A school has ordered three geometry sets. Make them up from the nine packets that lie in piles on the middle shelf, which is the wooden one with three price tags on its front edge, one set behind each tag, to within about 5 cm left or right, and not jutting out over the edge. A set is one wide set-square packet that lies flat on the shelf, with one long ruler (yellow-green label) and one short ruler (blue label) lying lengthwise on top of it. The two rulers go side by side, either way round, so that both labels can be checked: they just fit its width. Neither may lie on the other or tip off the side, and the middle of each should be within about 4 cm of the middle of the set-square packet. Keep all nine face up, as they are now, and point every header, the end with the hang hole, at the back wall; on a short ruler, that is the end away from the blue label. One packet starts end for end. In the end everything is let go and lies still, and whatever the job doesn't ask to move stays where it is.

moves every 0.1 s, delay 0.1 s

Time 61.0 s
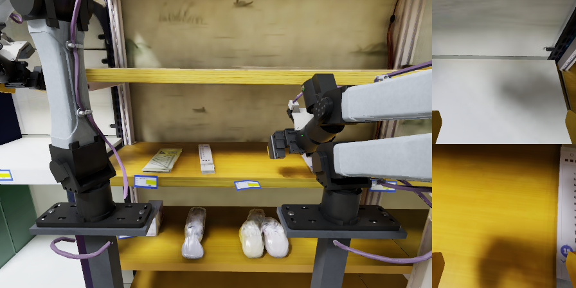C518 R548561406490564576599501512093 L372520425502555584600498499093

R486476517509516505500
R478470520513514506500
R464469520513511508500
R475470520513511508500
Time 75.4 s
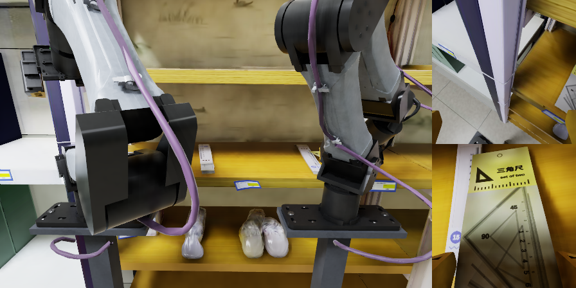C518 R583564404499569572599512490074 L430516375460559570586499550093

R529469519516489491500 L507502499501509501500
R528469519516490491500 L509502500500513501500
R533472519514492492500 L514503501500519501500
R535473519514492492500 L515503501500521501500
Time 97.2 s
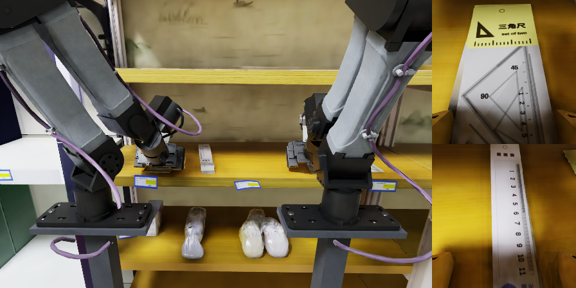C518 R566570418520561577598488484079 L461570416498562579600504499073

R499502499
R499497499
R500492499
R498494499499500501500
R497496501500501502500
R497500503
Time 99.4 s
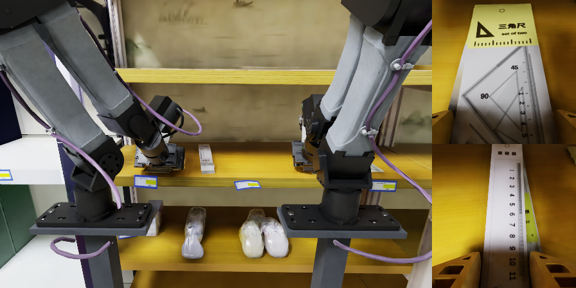C518 R565571419520561577598491482034 L461570416498562579600504499073

R500506496
R500506496498499499506
R500506496
R500503496
R500499496
R500499496
R500500496
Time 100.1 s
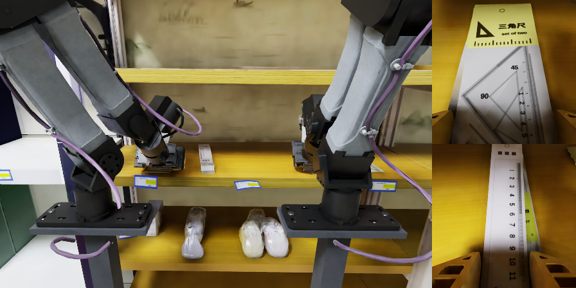C518 R565571418520561577598491482034 L461570416498562579600504499073

R500500498
hold
hold
R500485500501499500500 L502484503501500499506
R501469502503499500500 L505468506503500497500
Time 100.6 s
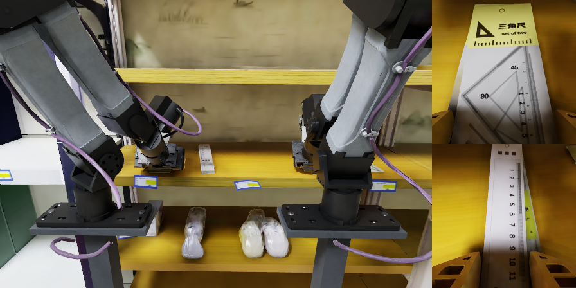C518 R565571418520562576598491482034 L461570415498562578600504499073

R505464495503498499500 L513459501504499496500
R509463490502497499500 L521456496505498495500
R517473481500495499500 L530467492504497498500
R521480476497493499500 L531476492503494500500
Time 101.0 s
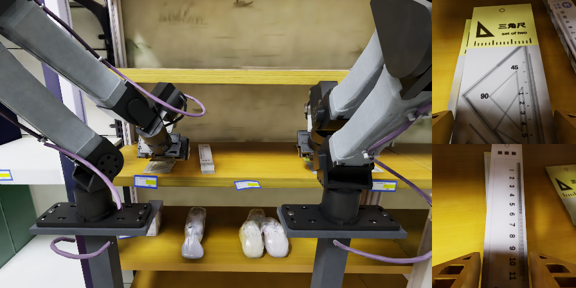C518 R569561415522558579597489481034 L466562413503562578600502494073

R519483478497491500500 L530481496503492501500
R519484491499485500500 L532484502505490499500
R521483503502480499500 L535483507507490497500
R526484511504477498500 L542481510509491494500
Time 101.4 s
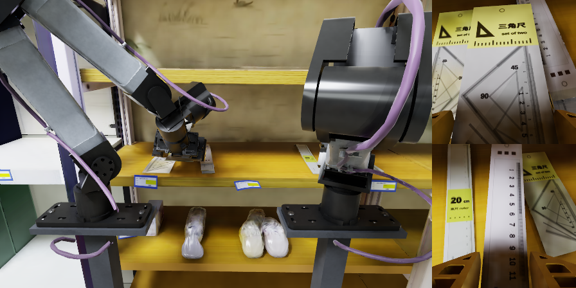C518 R581560406525562574597488478034 L477562408501566575599507492073

R514479517508478496500 L531481512509492494500
R517472524513478492500 L533482511509493494500
R524469526515480490500 L536483510509493494500
R537471525514483490500 L546484509509495495500
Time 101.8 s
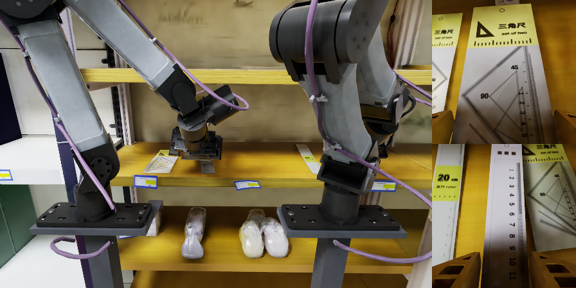C518 R586563404511568572599494491034 L487561408500566575600506495073

R535479526512486491500 L550484509508495495500
R527483529512488491500 L549484510508495495500
R524484531512491491500 L547486509508495496500
R521487529511493493500 L546489511508496496500
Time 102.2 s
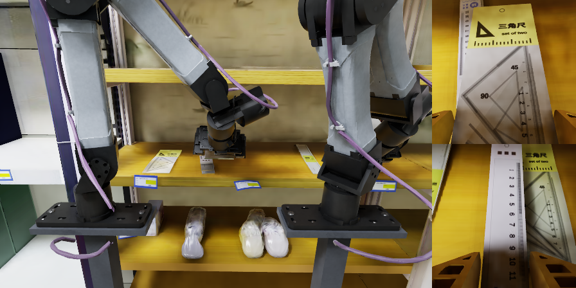C518 R594565407504568574600495499034 L503560408501565576600504495073

R518490527510495493500 L546492513508496497500
R515490526509496494500 L544493515507496497500
R510492523509496495500 L537497522507497497500
R509493519508498496500 L528500527506497497500
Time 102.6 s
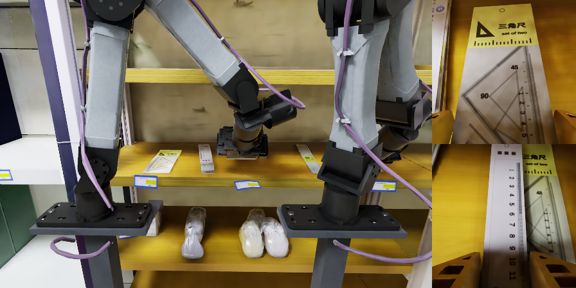C518 R596568410502567574600494502034 L516561410501565576600503496073

R508493517508499497500 L521502530506498496500
R506493515507499498500 L521501531506498495500
R504494512506499498500 L521496526506499493500
R504493510506499498500 L520497518506500494500
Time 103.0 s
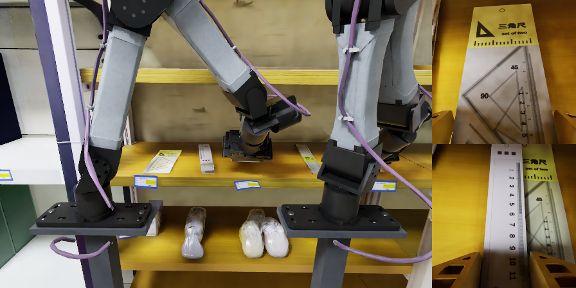C518 R597569412503566575600492503034 L518565415498565576600507497073

R504493509505500499500 L516500514505500494500
R503493508505500499500 L513503512505500495500
R503494508505500500500 L510504512504499495500
R503494508505499499500 L508505511504499496500
